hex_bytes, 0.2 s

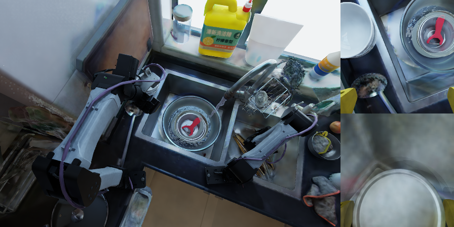R 567 938 203, 81 57 16, 20 -1 -98, 87. L -104 596 306, 28 91 30, 74 -1 -67, 94. Camera 969, -1 93 37, 100 1 0

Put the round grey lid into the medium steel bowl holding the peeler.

7FA8077FE8037F48051F080080080080080080000C
